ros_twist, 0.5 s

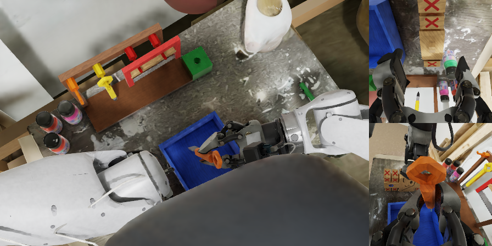R 277 -70 198, 16 97 -17, 93 -10 34, 15. L 257 65 121, 1 0 -100, -14 99 0, 74. Camera 181 7 1022, 19 -8 -98, -38 -92 0

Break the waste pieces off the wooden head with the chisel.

right_twist: {linear: {x: 0.000, y: 0.000, z: 0.000}, angular: {x: 0.00, y: 0.00, z: 0.00}}
right_gripper: {position: 0.000}
left_twist: {linear: {x: 0.001, y: 0.002, z: -0.127}, angular: {x: -0.01, y: 0.01, z: 0.01}}
left_gripper: {position: 0.074}
